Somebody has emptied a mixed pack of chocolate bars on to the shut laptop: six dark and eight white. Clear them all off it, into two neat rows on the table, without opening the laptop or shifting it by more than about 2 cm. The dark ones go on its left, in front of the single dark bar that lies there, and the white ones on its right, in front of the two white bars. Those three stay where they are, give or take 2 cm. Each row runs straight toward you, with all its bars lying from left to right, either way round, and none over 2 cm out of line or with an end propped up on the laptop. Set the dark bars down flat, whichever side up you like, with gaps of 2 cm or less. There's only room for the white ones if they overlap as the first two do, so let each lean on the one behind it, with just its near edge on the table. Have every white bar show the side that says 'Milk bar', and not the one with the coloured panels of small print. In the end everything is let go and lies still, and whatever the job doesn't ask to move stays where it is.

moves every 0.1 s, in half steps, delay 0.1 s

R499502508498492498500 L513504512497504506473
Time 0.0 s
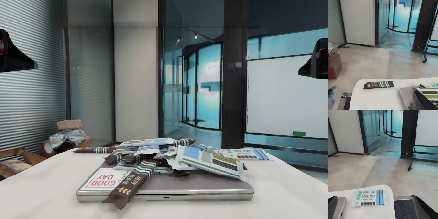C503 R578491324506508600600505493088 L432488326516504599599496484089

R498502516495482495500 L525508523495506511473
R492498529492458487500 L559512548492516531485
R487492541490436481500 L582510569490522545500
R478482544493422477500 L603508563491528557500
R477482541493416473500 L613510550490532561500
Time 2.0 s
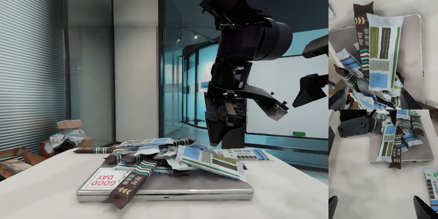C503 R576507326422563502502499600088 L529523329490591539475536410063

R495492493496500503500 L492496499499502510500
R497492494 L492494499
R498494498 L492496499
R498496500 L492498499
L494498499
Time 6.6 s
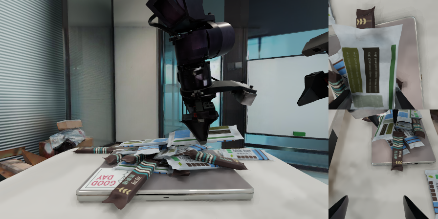C503 R575505325421561501502501600063 L520521332530592526487530406050

R421504520501500522500 L486434514482510417490
R387504530502502532500 L486434516482512417490
R364504538501504542500 L484432518482512417490
R362506541500504548500 L480430516482512417490
R361506545502504551500 L474426515482510415490
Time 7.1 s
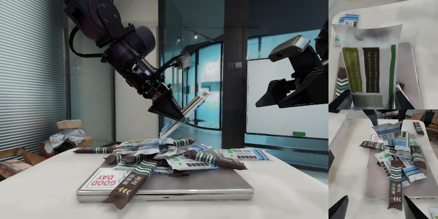C503 R548507330408539500501501600063 L511511336579560510500516401050

R361502545502504553500 L468424514482510415490
R383508548503506543500 L460428517482512417490
R421492536502504531500 L477450509493510447490
R430486544503504525500 L471456506492510451490
R436478528503500523500 L483466504496508465490
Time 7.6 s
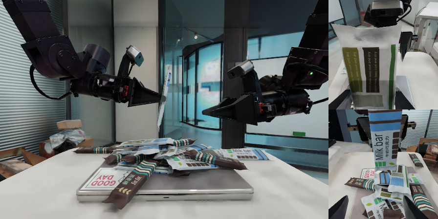C503 R521510338400508502502503600063 L502501340599510502502501400050

R445480519504502519500 L481484504497506473490
R455482521504506515500 L490496501497506475490
R474488517503506508500 L492500499498506484490
R490488513503506504500 L496488500503502490490
R499492508504506502500 L502486498505502495490
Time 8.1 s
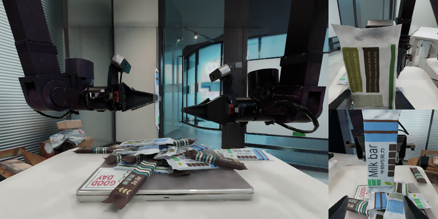C503 R513509339400501501501504600063 L499501341600497500500498400050

R501496508504506500500 L504492499
R501498508504504500500 L502496498
R501498508 L502494498
R501496506504504500500 L502496500
R500498504
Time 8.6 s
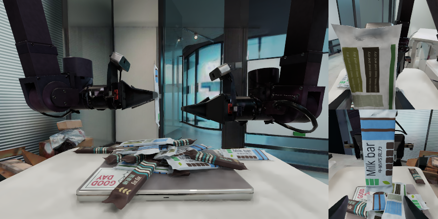C503 R513508340400501503503503600063 L500501341600496499499498400050

hold
hold
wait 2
R474494501502498498500
R451492502502496496500
R445492501500494496500
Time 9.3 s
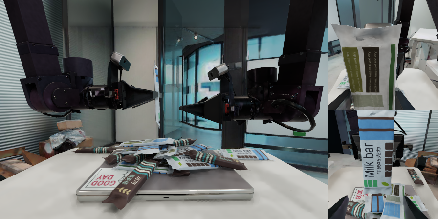C503 R509508340400501502502501600063 L500501341600496499499499400050

R469498502
R476500501
R475498503
R472500501500498498500
R478502501
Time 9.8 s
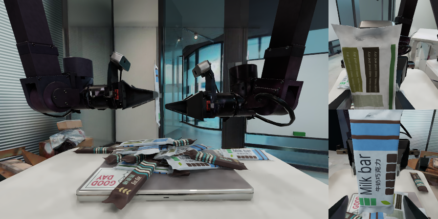C503 R501507341400503500500501600063 L500501341600496499499499400050

R482504500
R484502500
R484504500
R484504500
R486504500
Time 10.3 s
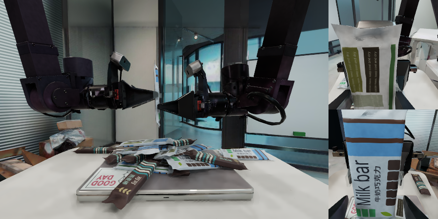C503 R498507341400503500500501600063 L500501341600496499499499400050

R490502501
R496502501
hold
hold
R498502500498498498460
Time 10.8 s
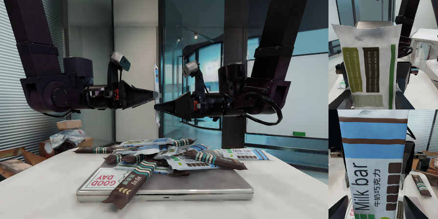C503 R497507341400504500500501600056 L500501341600496499499499400050

R498502500498498498460
R500500500500498500460
R500500498500500500460
R500500498500500500460
hold
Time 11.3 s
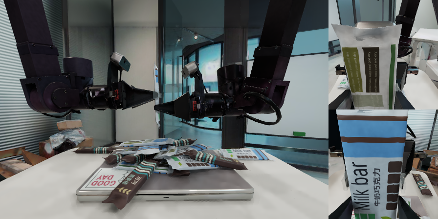C503 R497508341400504499500502600049 L500501341600496499499499400050

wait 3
L500498498500500500514
L500498498500500500513
L500500500500500500511
hold
hold
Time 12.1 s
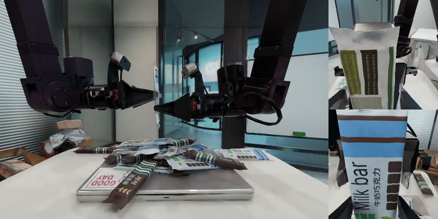C503 R497508340400504499499502600049 L500501340600496498498499400061

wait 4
R518498502 L484500500
R536496502 L468502500
R580508508505504476490 L453504502503504523500
R613520514508506451490 L453508504505506543500
R582524504503504460490 L467514494502508536500
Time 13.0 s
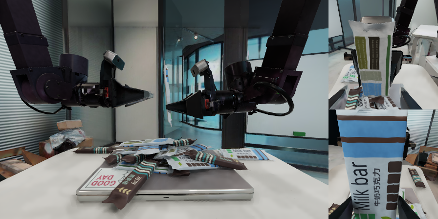C503 R512507345402520505504496600050 L492499343599510499499501400062

R580542492500504452490 L477540489498510550500
R595544502506506438490 L488544502500512564500
R621536515511510425490 L489540505505514575500
R620540511510508423490 L490546499503514577500
R614542506505508424490 L492546503500512579500
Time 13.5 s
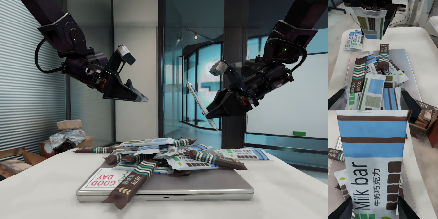C503 R536516348427566515507486599050 L490507347580559493491502400062

R614538510507510424490 L493540507501512577500
R619538515509512425490 L493538507499512576500
R621538519510514423490 L491538507498510578500
R622550521509514425490 L489538509499510576500
R622558521509512429490 L487536510499508574500
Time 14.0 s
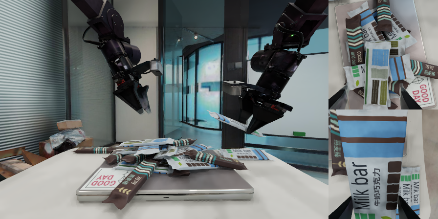C503 R561524353475593526504474596050 L491513352537592492482499402062

R589554515506510448490 L485528504497506556500
R558544507504506466490 L486520498497504540500
R524522503502502486490 L489508495496500520500
R508510501 L491504495495498509500
R500506498 L495500493
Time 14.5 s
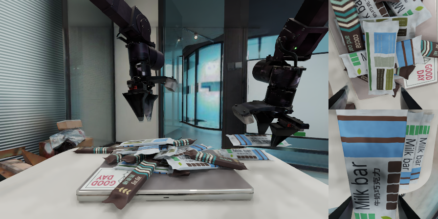C503 R574532355500595531501469595050 L489517354511599492480494402062

R500506496 L495502491
R500504496 L495502491
R500504496 L495502491
R500504496 L497502494
R500504496 L499502496
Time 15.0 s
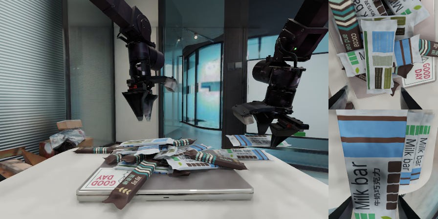C503 R574532355500595530501470595050 L489517353510599491480493402062

hold
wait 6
R501518520 L502526496
R506534535 L507546495
R507534543502502500490 L510546497504502499500
R504516533 L510526501
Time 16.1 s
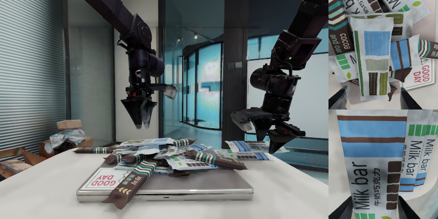C503 R574538358500596528501472596050 L489524351508599489480490402062

R501514522 L508520503
R500520516 L505520507
R500522514 L505520505
R500516514 L505518505
R500512514 L506516503
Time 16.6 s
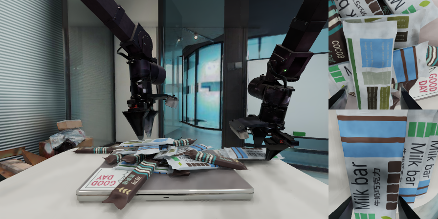C503 R574544361500596528502472596050 L490530351509599490480492402062

R501510512 L504516502
R502510512 L504516502
R502510512502502498490 L504516502
R501508510 L504512502
R501502510 L501506504
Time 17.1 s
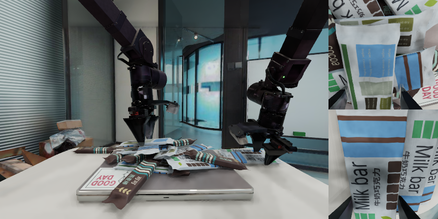C503 R575547362501596528502472596050 L490533351509599490480492402062

R501498508 L501504504
R499498506 L501504504
R499498506 L501504504
R501498506 L501504504
R499498506 L502504502
R500498504 L502504502
hold
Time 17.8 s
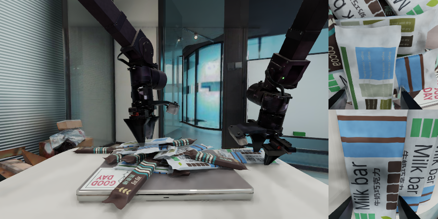C503 R575547363501596529502471596050 L490533351509599491480493402062

hold
hold
hold
hold
R500500502500500500514 L500502500500500500460
R500500502500500500507 L500502500500500500460
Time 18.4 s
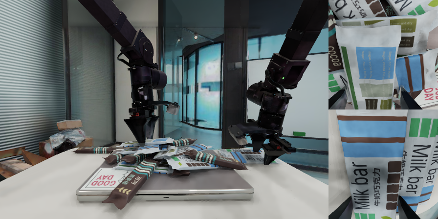C503 R575547363501596529502471596050 L491533352510599492480495402050

R500500500500500500505 L497502494496500501460
L497502494496500501460
L497500494498500502460
L499500494
L499500496
L499500496
L499500496
R501484494 L499500496
R499468488 L499500496
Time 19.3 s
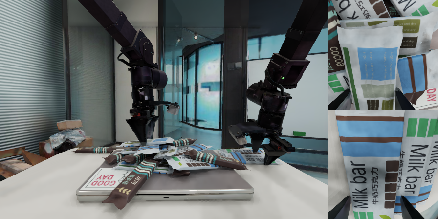C503 R575546362501596529502471596057 L491533352510599492480494402050

R473434474497496524500 L497484496
R446410465494492546500 L496468498
R413416457490488567500 L496444498497498477490
R395434457489488575500 L503422506498494451490
R386444458488488579500 L510412517501490430490
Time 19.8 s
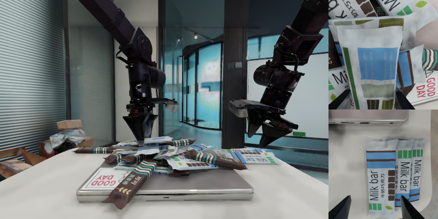C503 R559529355461589523507478597057 L489526349525596486482491402050

R390444462488488581500 L516418520504490422490
R394444465488488581500 L523424513502492418490
R394444465488488581500 L527422509504492416490
R392446464488488581500 L528422503506492416490
R389442466490486583500 L530422500506492416490
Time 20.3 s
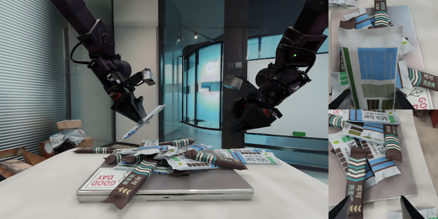C503 R538520347418556512509492599057 L491516348571569488489495401050

R387436466492488582500 L533424492506490416490
R391432468492488578500 L534424488506490416490
R430446483498492552500 L524436501509494445490
R458452495500494532500 L522434499509496445490
R467464494499496524500 L524434485508494436490
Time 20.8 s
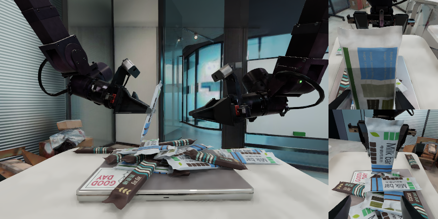C503 R517510341401511505505501600057 L497509343598522496497495400050

R475476491498496516500 L522436483507496442490
R491482495501496508500 L517434490511496457490
R500490500 L508448501511498475490
R500496500 L501462506510498487490
R500496500 L499474510509498493490
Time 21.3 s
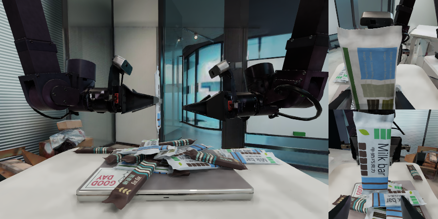C503 R514508340400506504504503600057 L500503340600500498498496400050

R500496500 L499478510511498495490
L499480510510498497490
L499480510510498497490
L499482506508498497490
L500488504506498497490
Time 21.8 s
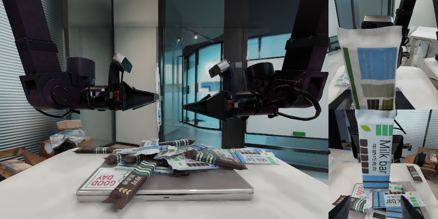C503 R514508340400506503503502600057 L500502340600499498498497400050

L500492504
L500496502
hold
hold
R474498499500498500505
R452498498502496500505
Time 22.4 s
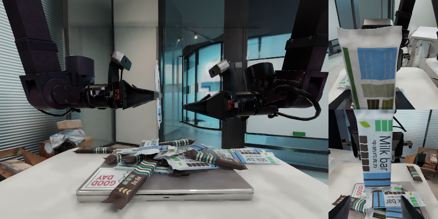C503 R513507340400505502503502600058 L500501340600498498498500400050

R446498499
R469500504
R475500505
R475502505
R473502503
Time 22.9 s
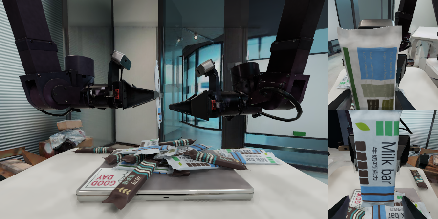C503 R504507340400505500500501600061 L500500340600497498498500400050

R477502503
R481500506500502500500
R483500504
R483500504
R484502502502500498500
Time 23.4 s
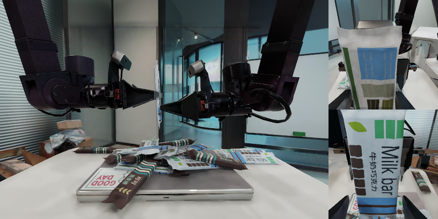C503 R499508340400505500500501600061 L500500340600497498498500400050

R486502502
R492502503
R496502503
R500502504
hold
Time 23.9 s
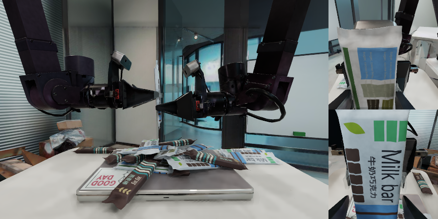C503 R498508340400506499499501600061 L500501340600498498498500400050

hold
hold
hold
hold
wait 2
R498500500500500500460
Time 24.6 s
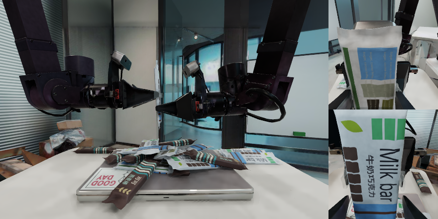C503 R498508340400506500500500600055 L500501340600497498498500400050

R498500500500500500460
R500500500500500500460
R500500500500500500460
R500500500500500500460
hold
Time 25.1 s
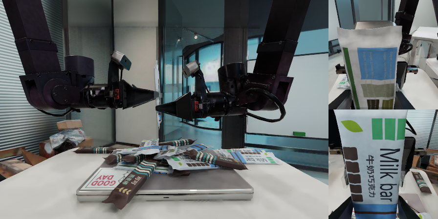C503 R498508340400506500500500600049 L500501340600497498498500400050

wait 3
L500500500500500502514
L500500502500500500513
L500502500498500500511
hold
hold
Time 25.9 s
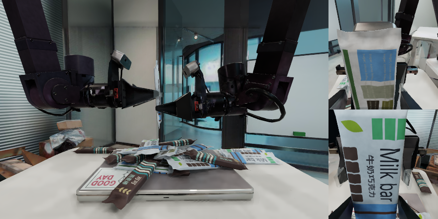C503 R498508340400506500500501600049 L500500340600497498498500400062

hold
hold
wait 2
R516498500
R534498500
R580510502503504476490 L484500500
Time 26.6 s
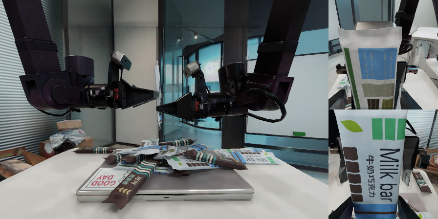C503 R500509340400507500501501600049 L500501340600498498498500400062

R614518506508508453490 L468500502
R629536504508508435490 L469512502501504522500
R627556498505508424490 L482524498505506543500
R622558491506508420490 L519540492503508561500
R618548494508508420490 L550560488499508572500
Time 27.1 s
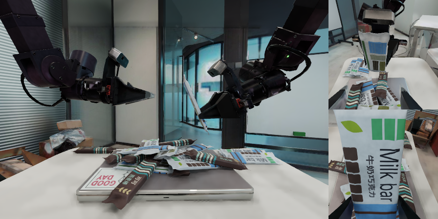C503 R529515344416553511508492599049 L497503343598519499499500400062

R615540502508508422490 L563558484501508577500
R616538506508510422490 L558548485503508577500
R620542507507510424490 L554548491501506577500
R622542509509512425490 L554548491501506577500
R624552509509512425490 L556546491499504574500
